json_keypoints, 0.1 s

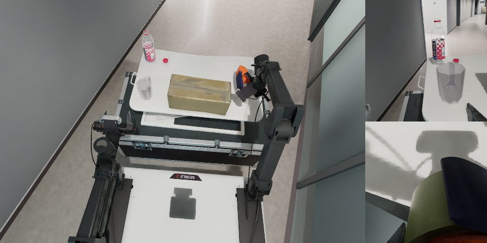R 460 -311 112, 26 -12 -96, 81 57 14, 11. L 249 309 168, 100 3 3, 3 -100 -7, 88. Camera -187 5 935, 48 3 -88, 8 -100 1
{"right": {"points": [429.9, -296.6, 226.8, 448.2, -320.1, 109.6, 472.8, -302.6, 113.9]}, "left": {"points": [128.8, 304.8, 163.9, 250.6, 254.9, 164.4, 246.8, 362.4, 171.7]}}

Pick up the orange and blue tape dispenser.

{"right": {"points": [408.7, -280.4, 252.8, 447.6, -300.3, 140.6, 465.3, -294.0, 147.4]}}
